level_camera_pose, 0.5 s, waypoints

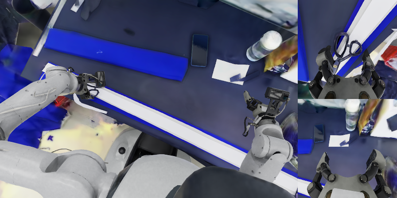R 448 846 79, 19 58 79, 97 1 -23, 121. L -280 1006 126, 24 97 3, 13 0 -99, 89. Camera 1033, 0 100 7, 100 0 0
R612711270519558579597501477121 L430752281524597503513500401089

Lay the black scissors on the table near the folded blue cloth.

L430747285524597503511500401069
